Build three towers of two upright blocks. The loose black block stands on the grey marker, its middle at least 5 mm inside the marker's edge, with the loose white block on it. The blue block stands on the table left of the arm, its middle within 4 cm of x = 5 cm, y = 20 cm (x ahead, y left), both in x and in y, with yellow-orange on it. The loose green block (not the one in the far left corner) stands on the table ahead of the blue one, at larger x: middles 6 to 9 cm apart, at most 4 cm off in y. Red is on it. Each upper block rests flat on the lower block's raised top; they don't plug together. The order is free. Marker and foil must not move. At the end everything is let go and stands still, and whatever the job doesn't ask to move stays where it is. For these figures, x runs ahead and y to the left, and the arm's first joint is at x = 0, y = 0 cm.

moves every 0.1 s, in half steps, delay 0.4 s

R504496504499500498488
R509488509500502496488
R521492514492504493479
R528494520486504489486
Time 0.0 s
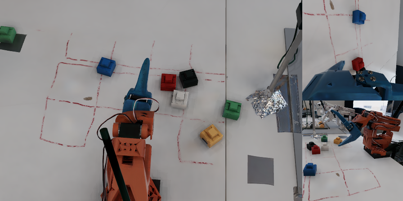C562 R494676345507569572480572433114

R537500524472500485479
R544500530464494482485
R549506531450486485478
R553508530441478489485
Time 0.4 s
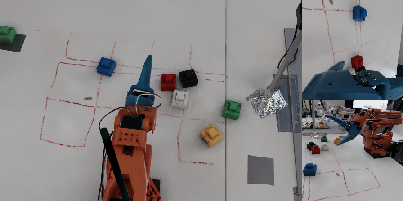C562 R496676347511573567483568429096

R553508530442474496479
R552506532447472502486
R547506530456474506484
R544506530464476509490
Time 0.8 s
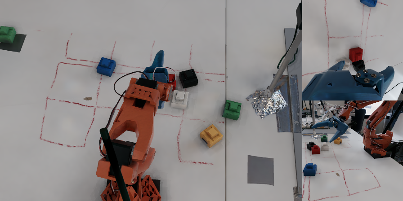C562 R506678353516591537501538407068

R537508524475482508494
R529512517481488507500
R519512511489492505500
R511512508495494503500
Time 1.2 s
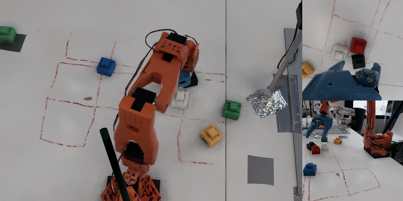C562 R515679358508599508520506402048

R506504504
hold
R503496501
R503496501
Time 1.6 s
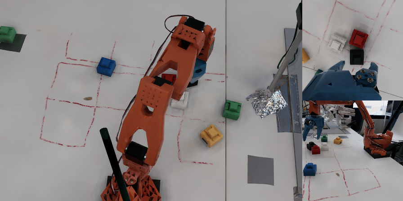C562 R519682361504600498527497404047

R503496501
hold
hold
hold
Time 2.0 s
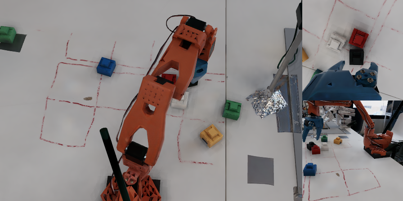C562 R519682361504600498528497404047

R500516500
R500534500500504500500
R498538501500502500500
R495534503
R496522509502498499500
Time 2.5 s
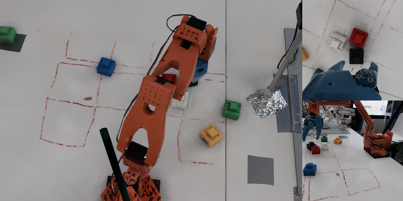C562 R520682361504600498528497404047

R496514513504496498500
R496506511502498499468
R493504504498498501468
R493500504500498500478
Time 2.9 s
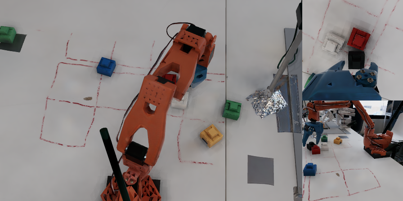C562 R520688361504600498528497404047

R494500501498498501485
R495500503500498500485
R494500505500498500485
R493500504
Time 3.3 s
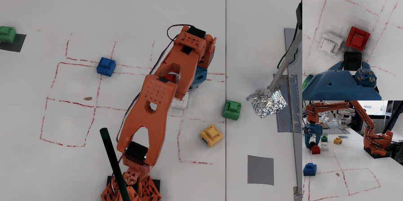C562 R520690362504600498528497404030

R495500503
R495500503
hold
hold
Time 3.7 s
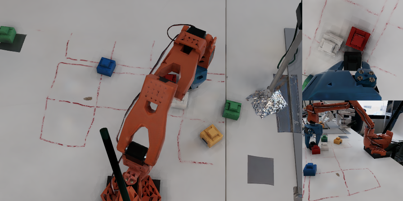C562 R520690362504600498528497404030

hold
hold
R500480500502500499490
R501460502
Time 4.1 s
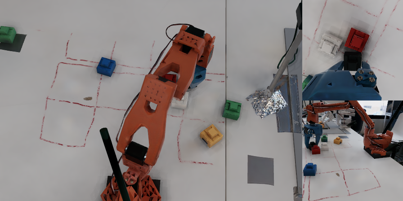C562 R520690362504600498529497404030

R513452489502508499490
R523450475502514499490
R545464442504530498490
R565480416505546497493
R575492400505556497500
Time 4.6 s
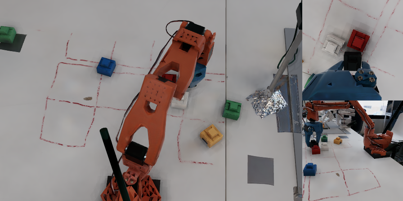C562 R519685361503600496528496404030

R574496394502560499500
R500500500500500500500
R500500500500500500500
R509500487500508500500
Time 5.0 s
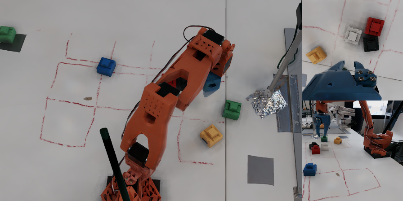C562 R527680349502600497507496400015

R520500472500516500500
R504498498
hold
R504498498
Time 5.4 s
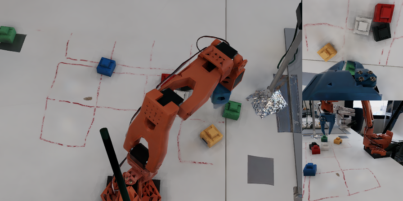C562 R533680341501600496490496401015

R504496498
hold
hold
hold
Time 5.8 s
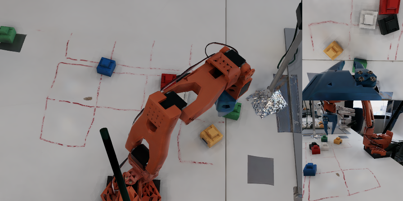C562 R533680340501600495490496401015

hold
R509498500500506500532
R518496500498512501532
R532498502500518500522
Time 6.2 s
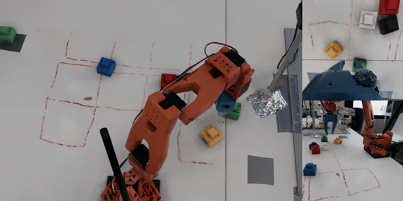C562 R533680340501600496490496401015

R536504500500522500506
R527516500500518500500
R517526498500512500500
R508520498500508500500
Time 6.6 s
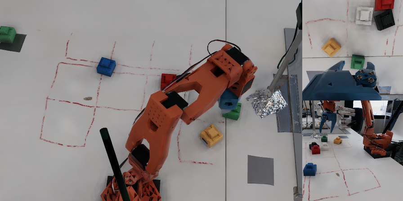C562 R536679342503600497484498401045

R504508496
R503504496
R501504497
R503502496
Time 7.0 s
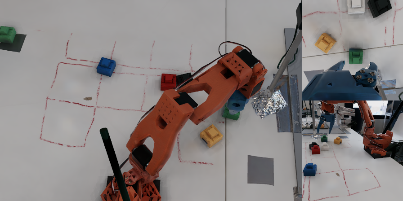C562 R540681342504600498476499403046

R503502496
R501504497
hold
hold
hold
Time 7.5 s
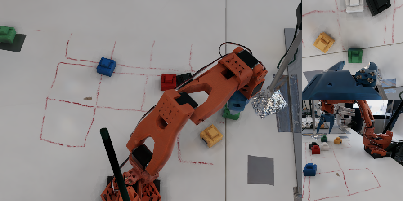C562 R540681342504600498475499403046

hold
R496516502498496501500
R493530504498492501500
R492536502497494504500
R494532501
R498522505500496500500
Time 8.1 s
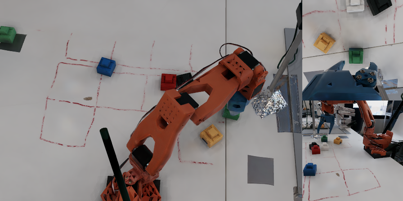C562 R541682342504600498474499403046

R501512511
R498504510500494500468
R496500506498494501468
R494498505498496501478
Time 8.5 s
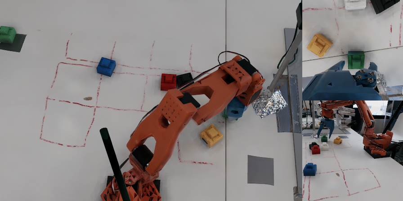C562 R541689342503600497474498403046

R494498505498496501485
R496498504498496501485
R496498504498496501485
R493498504
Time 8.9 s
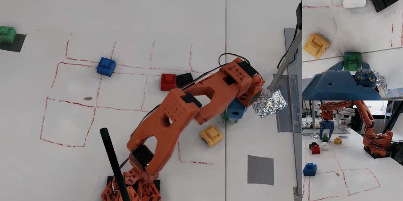C562 R541690342503600497474498403030

R496498504
hold
hold
hold
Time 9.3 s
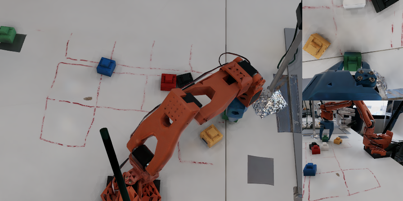C562 R541690342502600497475497403030

hold
R500480500502498499490
R499460503503498496490
R470448499503492496490
